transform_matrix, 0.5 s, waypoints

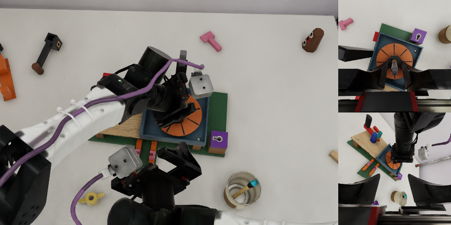R 222 0 186, 95 9 -29, 27 -72 64, 89. L 371 -37 99, 23 -68 -70, -97 -24 -7, 44. Camera -12 22 863, 44 -4 -90, -1 -100 4
right matrix: 0.151 0.269 0.951 0.222 0.689 -0.719 0.094 0.000 0.709 0.641 -0.294 0.186; gripper: 0.089
left matrix: 0.120 -0.967 0.225 0.371 -0.692 -0.244 -0.679 -0.037 0.712 -0.074 -0.698 0.099; gripper: 0.044

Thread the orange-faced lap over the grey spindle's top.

right matrix: 0.153 0.269 0.951 0.222 0.688 -0.720 0.093 0.000 0.709 0.640 -0.295 0.187; gripper: 0.091
left matrix: 0.121 -0.968 0.218 0.371 -0.693 -0.240 -0.680 -0.033 0.711 -0.069 -0.700 0.091; gripper: 0.000
